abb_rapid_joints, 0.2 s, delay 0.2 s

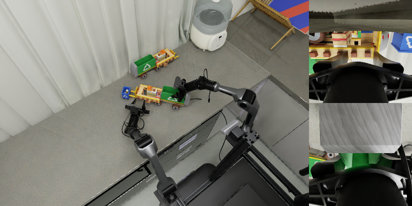R joints 23 102 -85 12 39 -22, 434 -79 147, 49 42 -76, -66 75 -1, 58. L joints -3 134 -79 54 -61 -32, 550 118 69, 63 -78 0, 78 63 0, 54. Camera -135 486 1302, 43 -30 -85, -58 -81 0
T_ROB_R: MoveAbsJ [23.3,101.8,-85.2,11.6,38.9,-22.1], vmax, fine, tool0;
T_ROB_R: g_MoveTo 58.1;
T_ROB_L: MoveAbsJ [-3.4,133.7,-79.3,54.4,-60.7,-32.0], vmax, fine, tool0;
T_ROB_L: g_MoveTo 54.1;

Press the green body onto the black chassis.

T_ROB_R: MoveAbsJ [23.4,102.1,-85.1,11.2,39.5,-21.7], vmax, fine, tool0;
T_ROB_R: g_MoveTo 17.3;
T_ROB_L: MoveAbsJ [-4.3,134.7,-81.9,54.4,-59.3,-32.8], vmax, fine, tool0;
T_ROB_L: g_MoveTo 54.6;
